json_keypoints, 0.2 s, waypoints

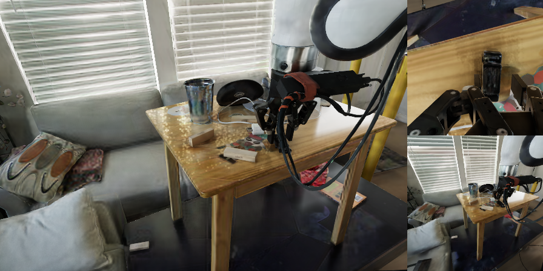R 425 169 32, 8 -5 -99, 47 88 -1, 42. Camera 147 599 310, 71 -52 -48, -62 -78 -7
{"arm": {"points": [414.6, 175.1, 151.5, 410.1, 141.2, 32.3, 439.5, 195.9, 31.9]}}

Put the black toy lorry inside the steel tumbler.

{"arm": {"points": [412.4, 171.2, 141.1, 408.6, 136.9, 22.0, 437.4, 192.5, 21.5]}}
